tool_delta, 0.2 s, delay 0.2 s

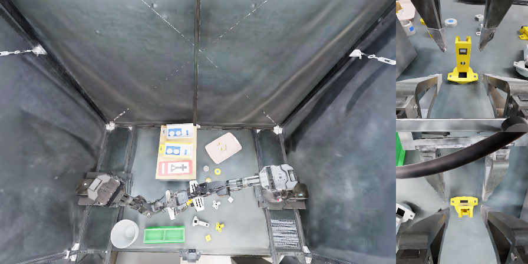R -20 1061 106, -44 89 -13, -26 1 96, 39. L -42 1112 100, 83 51 23, 27 0 -96, 63. Camera 1135, 2 90 44, 100 -3 0

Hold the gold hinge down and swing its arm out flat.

R502499504500500500501 L495500502501499500500
